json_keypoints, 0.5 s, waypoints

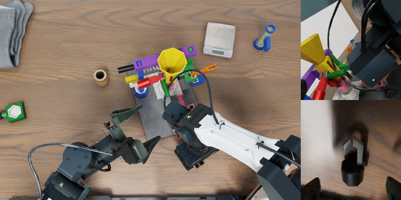R 144 -102 46, -20 -13 -97, 53 -85 0, 68. L 198 45 241, 56 -82 -4, -71 -46 -53, 90. Camera 22 38 925, 33 0 -95, 0 -100 0
{"right": {"points": [168.0, -86.7, 162.5, 120.7, -64.3, 45.8, 167.5, -139.3, 46.0]}, "left": {"points": [129.8, 144.2, 245.3, 158.5, 19.9, 211.3, 236.7, 70.6, 269.9]}}

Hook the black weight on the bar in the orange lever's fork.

{"right": {"points": [158.5, -92.9, 140.0, 108.2, -72.4, 24.1, 155.2, -147.8, 24.4]}, "left": {"points": [129.9, 144.2, 245.2, 158.2, 19.7, 211.1, 236.9, 70.8, 270.2]}}
